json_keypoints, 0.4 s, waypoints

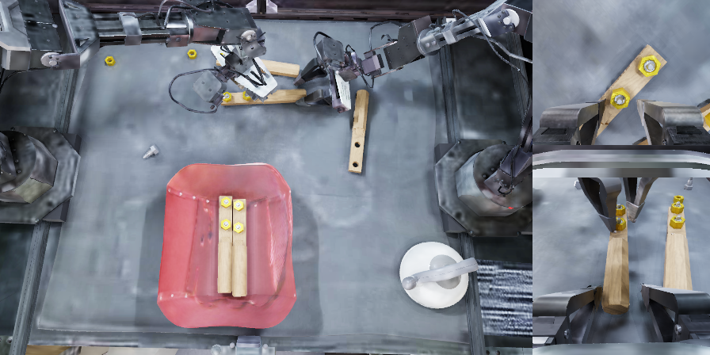R 214 -89 21, -10 84 -53, 99 10 -2, 40. L 203 23 35, -2 2 -100, 70 72 0, 31. Camera -246 -27 831, 30 1 -95, 3 -100 0
{"right": {"points": [225.2, -190.5, 84.6, 183.8, -92.3, 21.9, 243.3, -86.1, 20.8]}, "left": {"points": [205.6, 20.4, 154.6, 221.1, 40.9, 34.7, 185.3, 4.2, 34.7]}}

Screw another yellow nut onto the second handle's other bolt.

{"right": {"points": [225.3, -190.7, 84.3, 184.1, -92.4, 21.8, 242.8, -86.2, 20.7]}, "left": {"points": [205.5, 24.4, 157.4, 199.6, 49.6, 37.3, 205.0, -2.1, 37.5]}}
